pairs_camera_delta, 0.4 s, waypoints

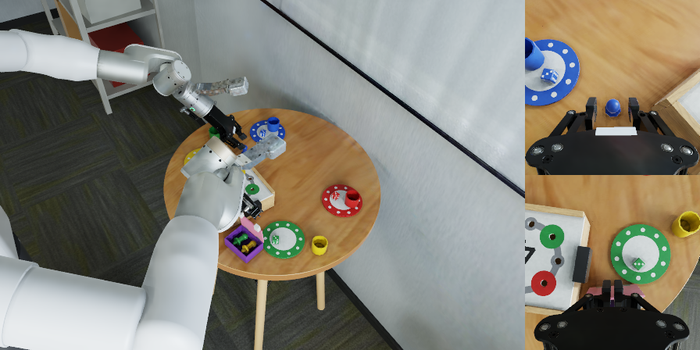R -21 81 984, 30 39 87, 66 58 -48, 3. L -62 -97 1207, 62 55 56, -7 75 -66, 32. Camera 911, 2 -66 -75

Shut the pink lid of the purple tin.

R: position x=+5 y=+2 z=+9 rotation rx=-1.9 ry=-1.1 rz=+1.5 grip=-1 | L: position x=+0 y=+0 z=+0 rotation rx=+0.0 ry=+0.0 rz=+0.0 grip=+1
